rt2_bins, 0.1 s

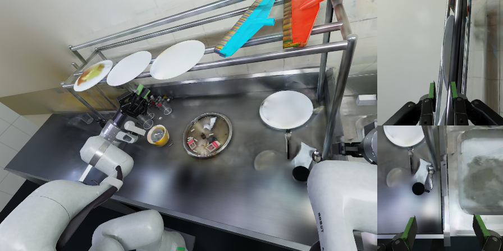R 346 -356 402, 48 1 -88, 2 -100 0, 88. L 454 314 592, 78 -54 32, 30 -13 -95, 26. Camera 0 -205 959, 53 49 -69, 30 -87 -39

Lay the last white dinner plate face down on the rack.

0 128 128 128 128 128 128 0 128 128 128 128 128 128 178
